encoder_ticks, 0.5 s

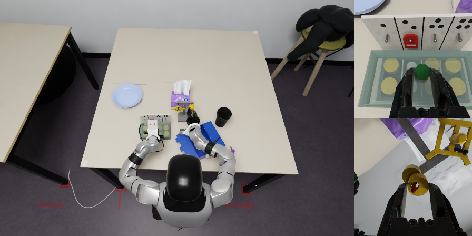R joints -69 -28 70 17 -76 34 40, 452 -43 139, 98 10 -16, 2 78 62, 29. L joints -37 48 -19 -16 -86 47 58, 366 159 78, 80 5 -60, 6 -100 -2, 20. Camera -117 40 1077, 48 0 -87, 2 -100 1
1259,1727,2847,2239,1187,2439,2498,29,1628,2593,1836,1865,1073,2578,2711,20

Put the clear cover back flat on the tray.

1259,1727,2847,2239,1187,2439,2498,0,1626,2586,1839,1862,1077,2568,2710,0
